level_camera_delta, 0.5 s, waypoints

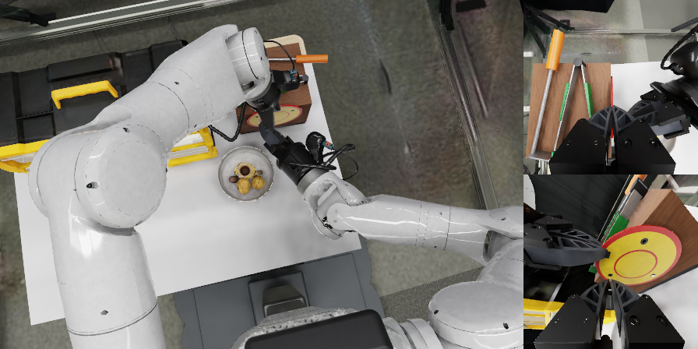R 3 894 279, -59 26 76, 49 86 9, 4. L 27 861 321, 28 96 6, 18 0 -98, 3. Camera 1025, 0 98 20, 100 0 0

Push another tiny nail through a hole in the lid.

R500500506500500500496 L500500500500500500497
